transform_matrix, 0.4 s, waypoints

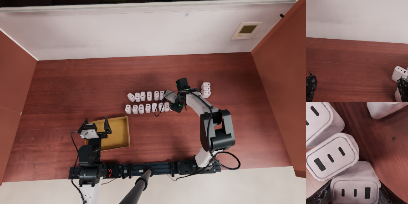R 350 -162 42, 12 22 -97, 86 -50 -1, 43. L 243 253 187, 99 5 -10, 5 -100 2, 93. Camera 49 -18 915, 36 -2 -93, -5 -100 0
right matrix: 0.489 0.865 0.117 0.350 0.837 -0.503 0.215 -0.162 0.245 -0.007 -0.970 0.042; gripper: 0.043
left matrix: 0.100 0.052 0.994 0.243 0.023 -0.998 0.050 0.253 0.995 0.018 -0.101 0.187; gripper: 0.093

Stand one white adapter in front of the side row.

right matrix: 0.545 0.818 0.184 0.357 0.792 -0.575 0.207 -0.181 0.275 0.033 -0.961 0.138; gripper: 0.030
